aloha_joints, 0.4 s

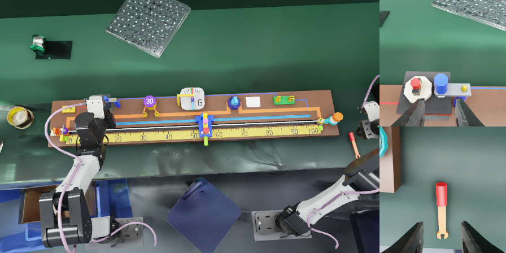R joints -48 128 109 -67 -2 -55, 307 -638 91, 7 -3 -100, 12 -99 4, 32. L joints 4 93 41 23 4 2, 443 327 136, 88 -1 -48, -1 -100 0, 25. Camera 81 24 1084, 27 -1 -96, -5 -100 0
[0.062, 1.617, 0.710, 0.408, 0.063, 0.031, 0.28, -0.835, 2.230, 1.903, -1.171, -0.033, -0.955, 0.35]

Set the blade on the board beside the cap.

[0.062, 1.617, 0.710, 0.408, 0.063, 0.031, 0.28, -0.850, 2.269, 1.862, -1.118, -0.061, -0.986, 0.36]
